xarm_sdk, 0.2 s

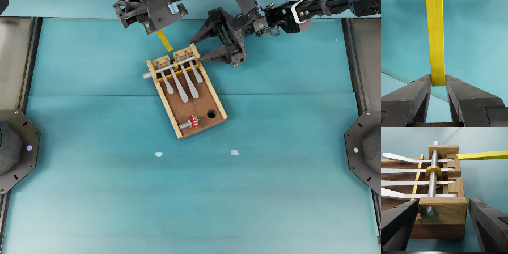R 257 -16 51, -39 91 -13, 92 39 -2, 45. L 317 95 76, -1 -5 -100, -50 87 -4, 12. Camera -134 -1 685, 28 1 -96, 1 -100 0
right.set_servo_cartesian([257.0, -16.4, 51.1, -172.9, -82.7, 106.0])
right.set_gripper_position(584)
left.set_servo_cartesian([316.5, 94.5, 75.7, -178.0, -2.0, -150.1])
left.set_gripper_position(156)

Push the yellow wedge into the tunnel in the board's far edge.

right.set_servo_cartesian([257.0, -16.4, 51.1, -173.2, -82.7, 106.3])
right.set_gripper_position(7)
left.set_servo_cartesian([332.7, 95.3, 66.1, -176.8, -2.0, -153.5])
left.set_gripper_position(0)
